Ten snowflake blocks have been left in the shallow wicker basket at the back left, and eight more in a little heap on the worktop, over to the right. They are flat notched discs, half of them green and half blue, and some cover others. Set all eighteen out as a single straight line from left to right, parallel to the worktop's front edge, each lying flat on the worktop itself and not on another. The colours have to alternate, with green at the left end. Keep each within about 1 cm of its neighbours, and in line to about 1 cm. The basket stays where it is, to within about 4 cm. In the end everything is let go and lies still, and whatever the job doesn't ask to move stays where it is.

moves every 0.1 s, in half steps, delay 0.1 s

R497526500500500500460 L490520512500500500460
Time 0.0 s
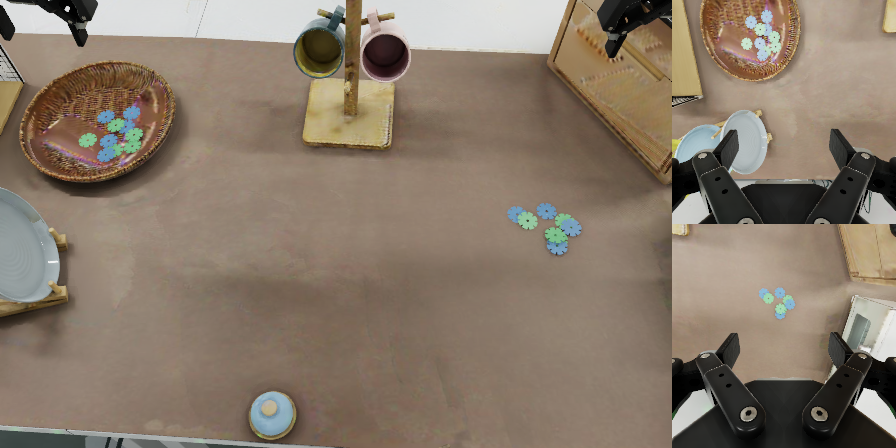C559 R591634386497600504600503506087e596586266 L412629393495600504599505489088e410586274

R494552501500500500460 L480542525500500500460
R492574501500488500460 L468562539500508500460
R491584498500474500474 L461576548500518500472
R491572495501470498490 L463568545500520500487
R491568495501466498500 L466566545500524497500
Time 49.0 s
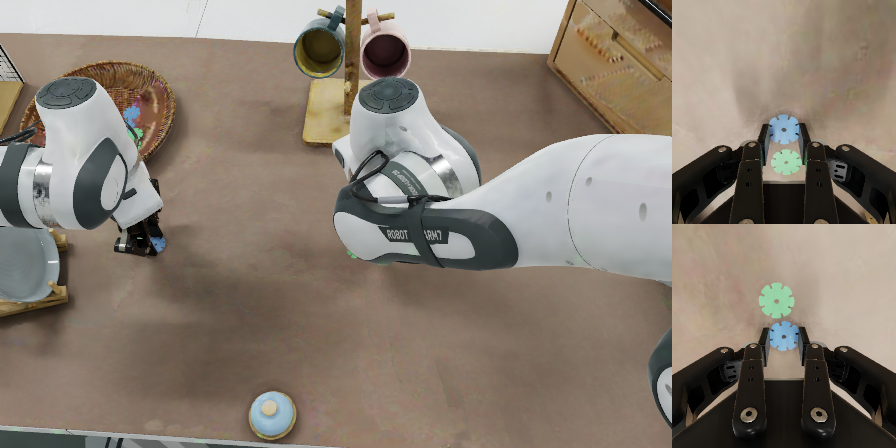C559 R514718369500600499528501596032e577597284 L421718374500600499485499401032e411587276

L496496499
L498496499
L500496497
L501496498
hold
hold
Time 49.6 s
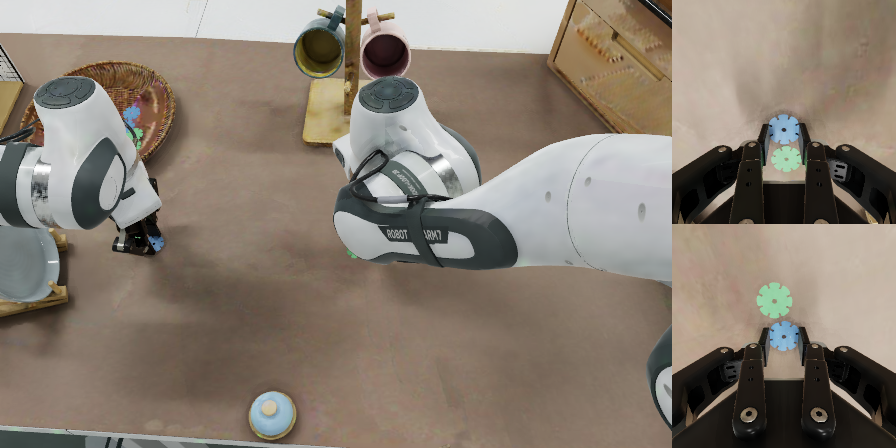C559 R514718369500600499528501596032e576598284 L421718374500600500485500401032e411586276

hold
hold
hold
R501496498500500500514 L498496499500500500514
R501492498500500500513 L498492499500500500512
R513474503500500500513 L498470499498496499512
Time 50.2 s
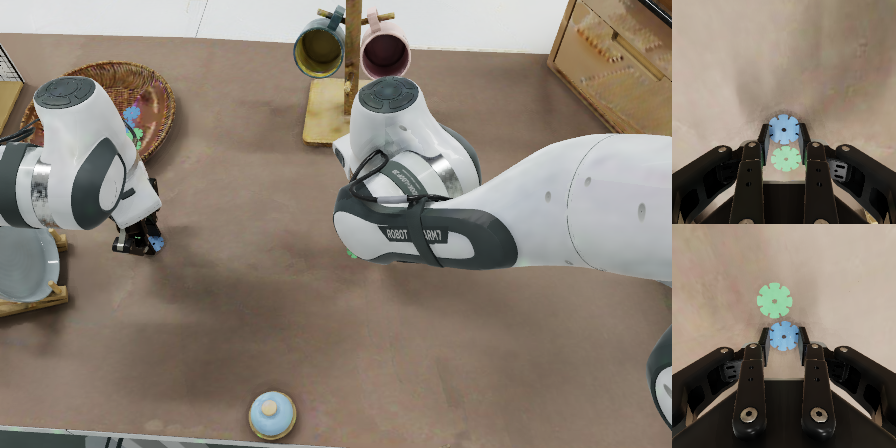C559 R514718369500600499528501596037e577597284 L421717374500600500485500401035e411586275

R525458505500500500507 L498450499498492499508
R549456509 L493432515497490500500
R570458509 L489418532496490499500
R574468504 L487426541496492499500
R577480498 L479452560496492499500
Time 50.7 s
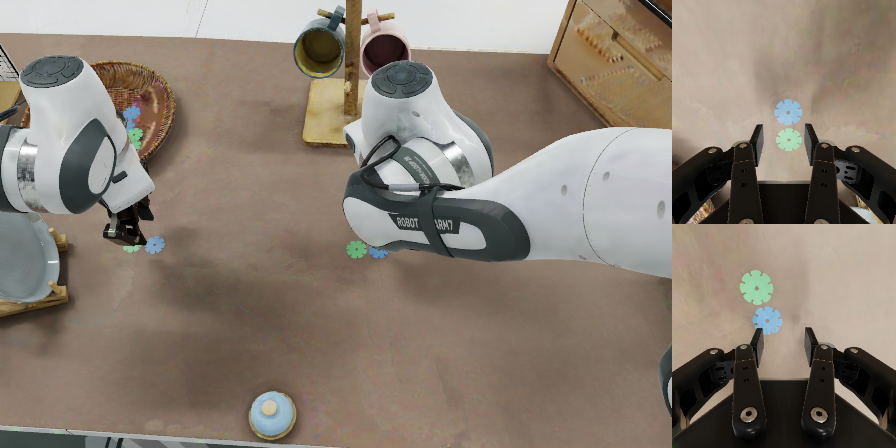C559 R522712375501600502529498596045e579596282 L419705378499600501490501400044e411586273

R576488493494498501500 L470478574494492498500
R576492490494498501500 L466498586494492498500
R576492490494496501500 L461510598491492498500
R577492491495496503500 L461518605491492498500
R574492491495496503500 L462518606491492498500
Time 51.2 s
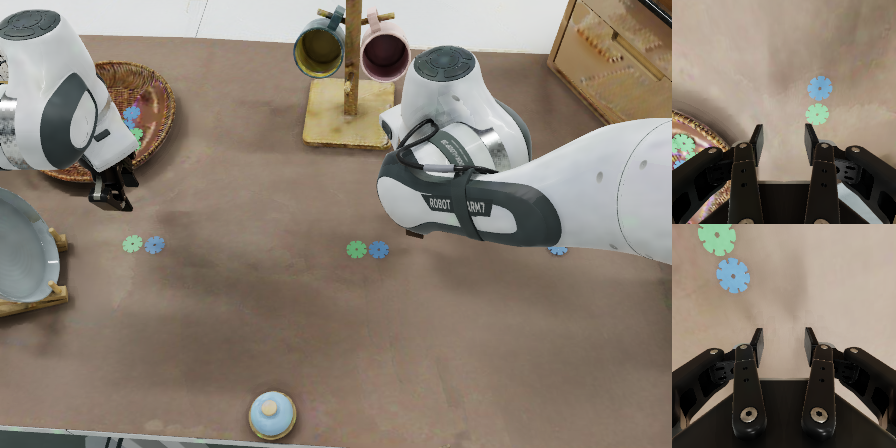C559 R534712378502600502529498596045e582595281 L413702389499600502495502400044e410588279

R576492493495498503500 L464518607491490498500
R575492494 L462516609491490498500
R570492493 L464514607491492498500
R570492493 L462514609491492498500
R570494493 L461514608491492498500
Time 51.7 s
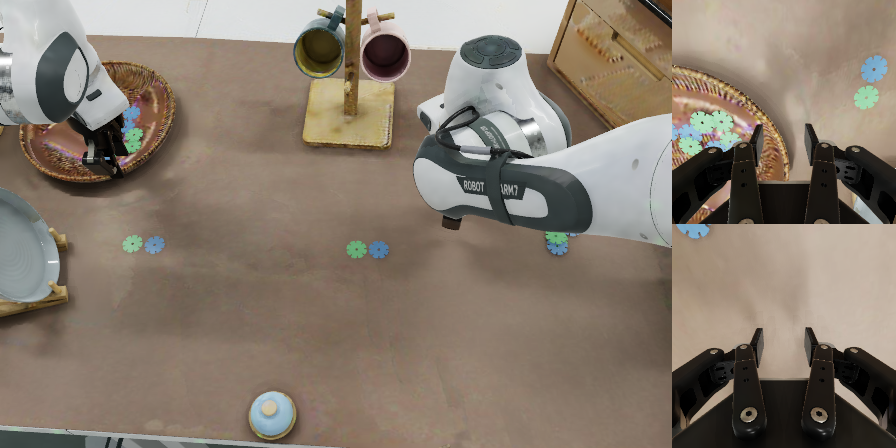C559 R547712381502600501529499596045e586594281 L406702406499600500501500400044e407594293

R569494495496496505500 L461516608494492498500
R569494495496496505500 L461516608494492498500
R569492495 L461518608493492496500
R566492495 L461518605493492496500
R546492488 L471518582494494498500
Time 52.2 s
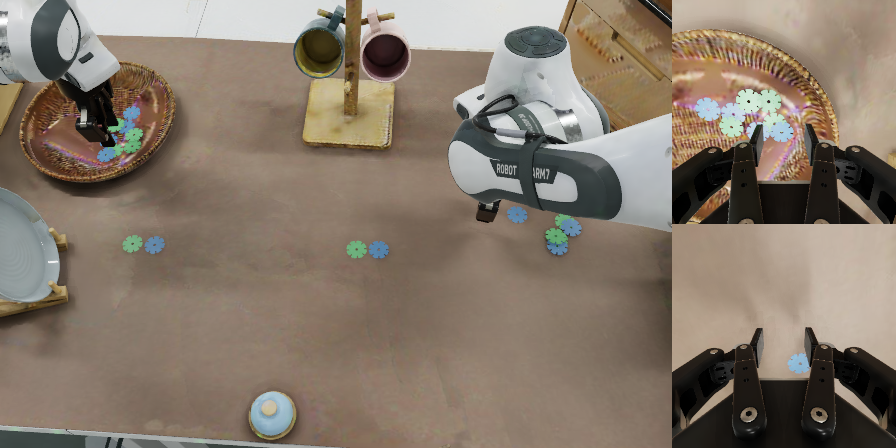C559 R561712385502600500529499596045e589593281 L399702422499600499506499400044e405603306

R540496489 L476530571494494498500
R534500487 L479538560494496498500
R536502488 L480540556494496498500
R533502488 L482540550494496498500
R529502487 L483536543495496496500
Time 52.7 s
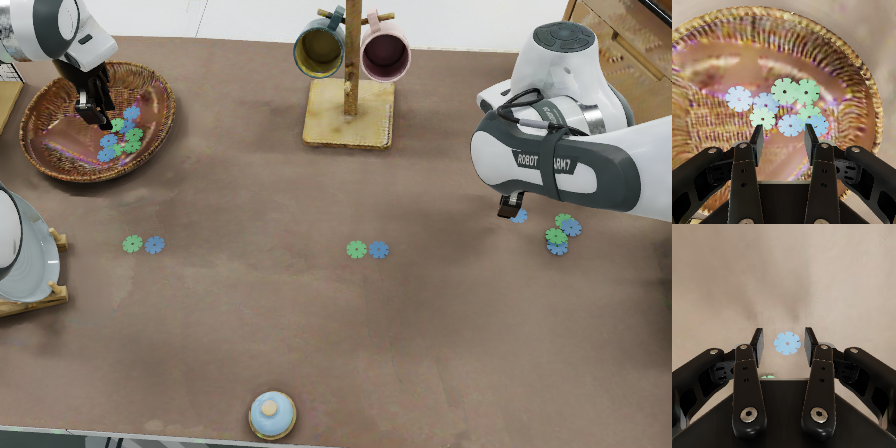C559 R568712386502600500529499596045e591593282 L396705432499600499509499400044e403611315

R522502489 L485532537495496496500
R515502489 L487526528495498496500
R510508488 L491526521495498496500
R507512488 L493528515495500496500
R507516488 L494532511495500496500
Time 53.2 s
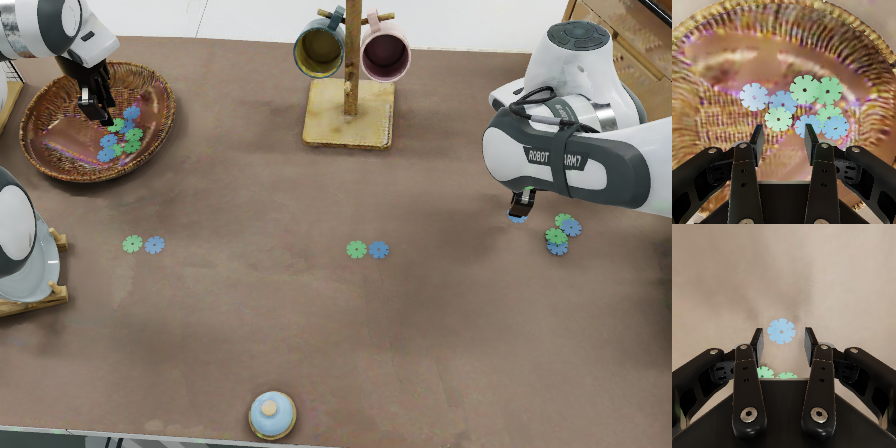C559 R572713386503600500529500596045e592594282 L395708436499600498511498401044e403617319

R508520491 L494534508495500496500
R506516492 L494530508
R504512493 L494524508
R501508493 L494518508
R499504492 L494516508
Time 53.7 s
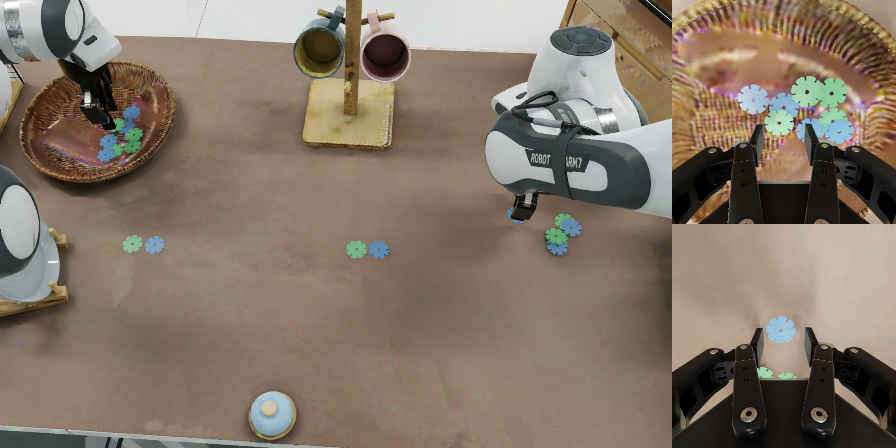C559 R573714386502600499529500596045e592594282 L395710436499600497511498401044e402618320

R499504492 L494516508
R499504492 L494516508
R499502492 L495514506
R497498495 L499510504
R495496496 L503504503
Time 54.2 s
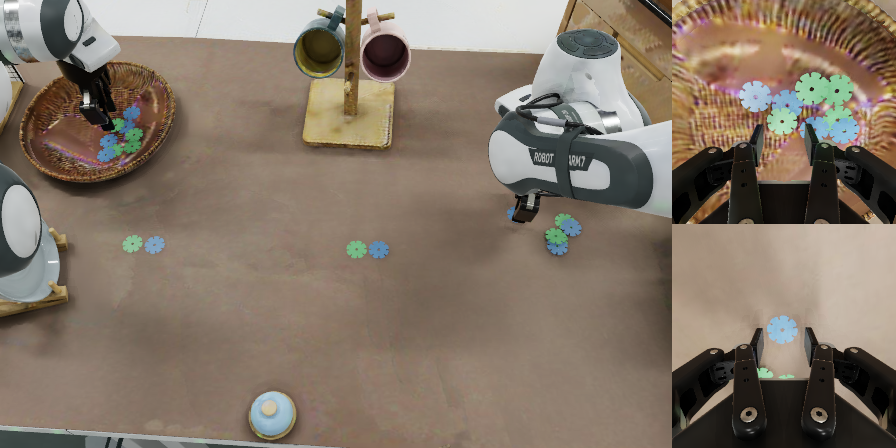C559 R573715385500600499528501596045e593594282 L393712437499600497512497401044e402620322

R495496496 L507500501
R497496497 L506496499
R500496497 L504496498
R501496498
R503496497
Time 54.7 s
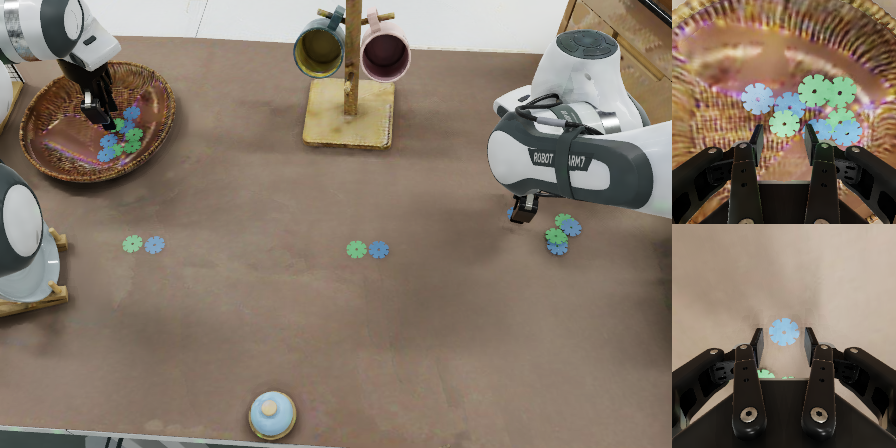C559 R573715385500600499528501596045e593594282 L394712437500600496511496401044e401621322

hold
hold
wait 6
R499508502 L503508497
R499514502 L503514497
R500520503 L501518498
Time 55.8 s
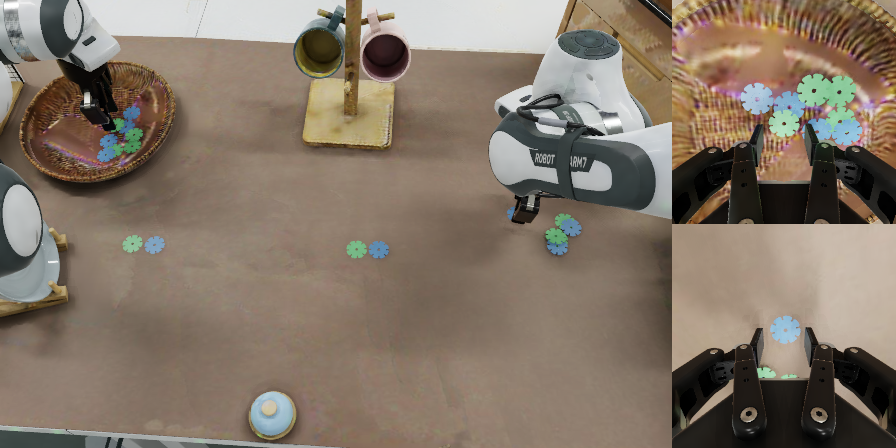C559 R573715385500600499528501596045e593593282 L394713437500600496511496401044e401621322

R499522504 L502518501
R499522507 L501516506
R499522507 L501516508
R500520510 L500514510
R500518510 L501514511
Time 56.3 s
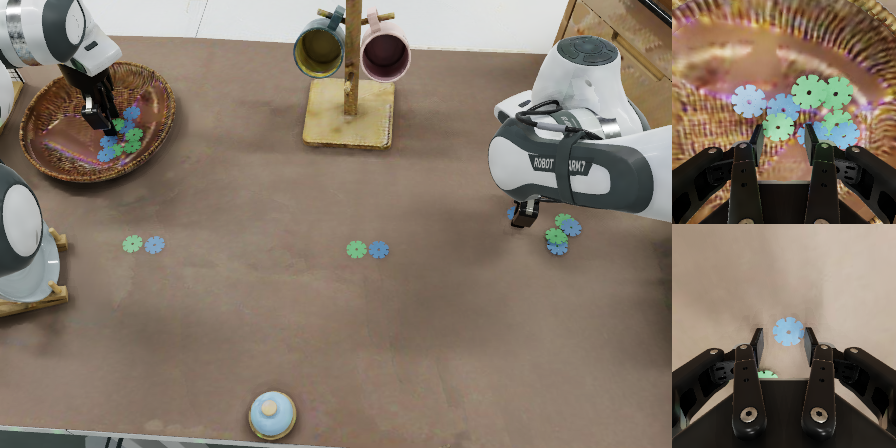C559 R573717384500600499528501596045e593594282 L394715435500600494511494401044e401621322

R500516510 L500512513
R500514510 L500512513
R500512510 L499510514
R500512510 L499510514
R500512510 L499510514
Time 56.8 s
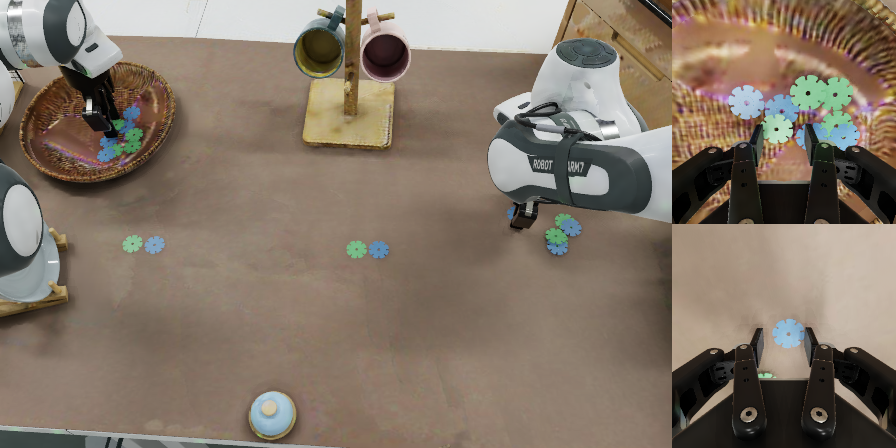C559 R573718384500600499528501596045e593594283 L394715435500600494511494401044e401621322

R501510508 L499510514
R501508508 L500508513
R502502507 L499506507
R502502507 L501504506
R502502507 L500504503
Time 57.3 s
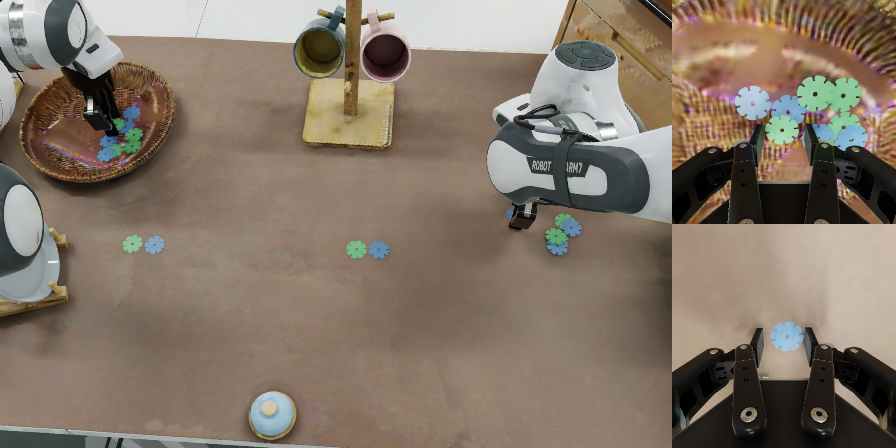C559 R572719385499600499528501596045e593594283 L394716437500600496511496401044e401621323

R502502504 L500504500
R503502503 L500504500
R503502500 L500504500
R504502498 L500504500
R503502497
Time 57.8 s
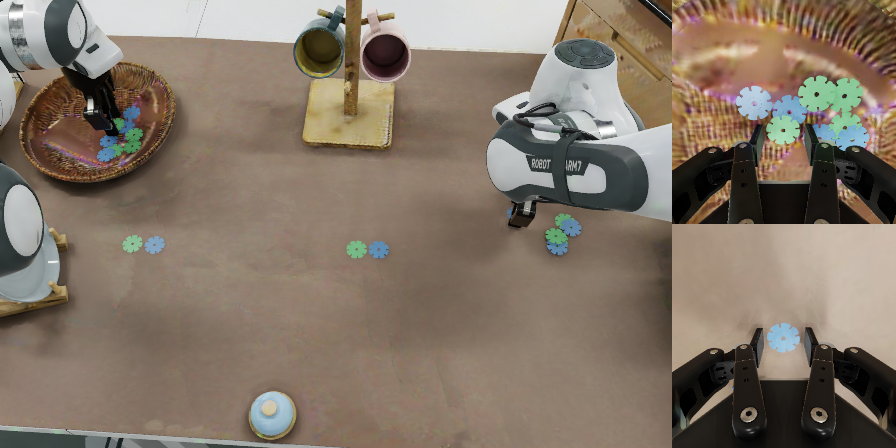C559 R572719385499600499528501596045e593595284 L394716437500600497511496401044e401621323

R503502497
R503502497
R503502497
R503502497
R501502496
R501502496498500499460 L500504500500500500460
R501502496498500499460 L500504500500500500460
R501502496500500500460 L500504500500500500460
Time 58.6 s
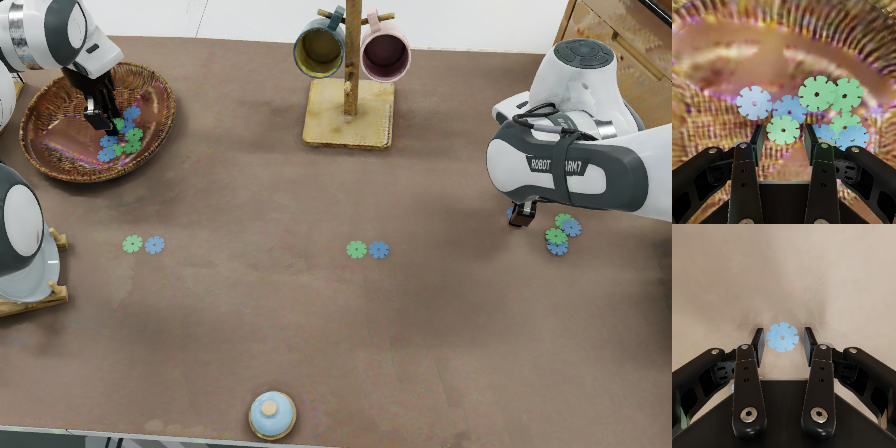C559 R573718386500600500528500596032e593595284 L394716438500600497511497401032e401622323

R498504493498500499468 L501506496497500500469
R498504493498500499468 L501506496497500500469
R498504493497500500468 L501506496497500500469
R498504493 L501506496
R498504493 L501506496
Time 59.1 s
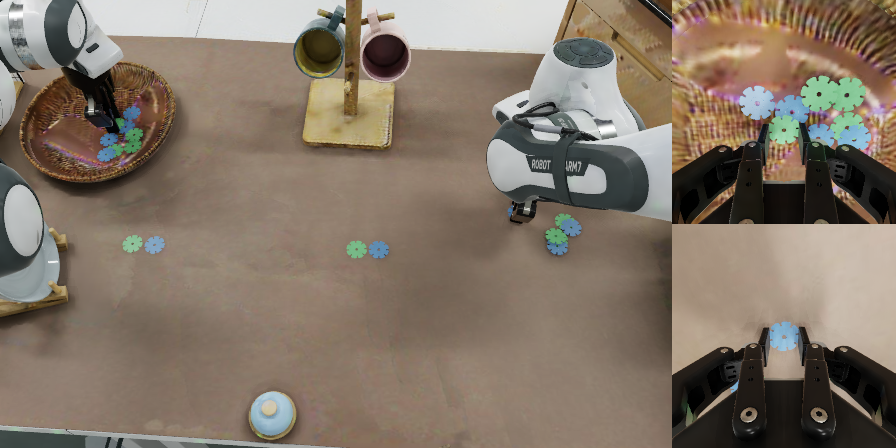C559 R573718386500600500528500596032e593595284 L394716438500600497511497401032e401621323

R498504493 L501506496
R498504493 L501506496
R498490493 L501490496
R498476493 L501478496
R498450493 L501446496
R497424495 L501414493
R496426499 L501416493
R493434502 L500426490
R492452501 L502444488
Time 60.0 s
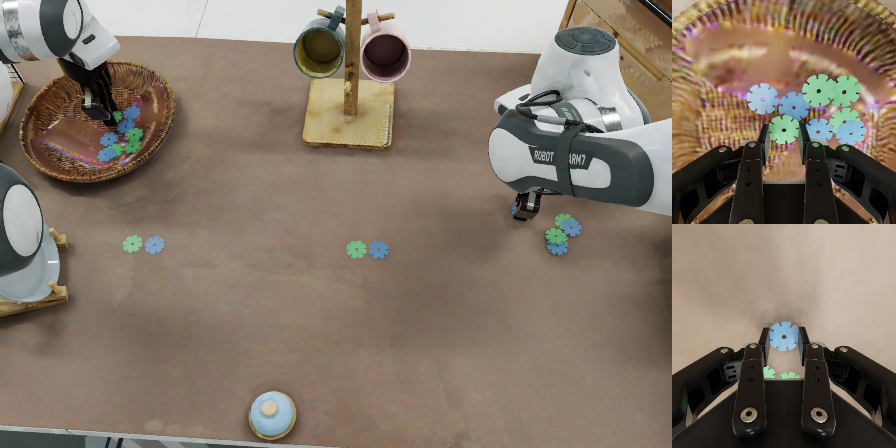C559 R574713385502600497528502596032e593594282 L394710439500600498511498401032e401621322

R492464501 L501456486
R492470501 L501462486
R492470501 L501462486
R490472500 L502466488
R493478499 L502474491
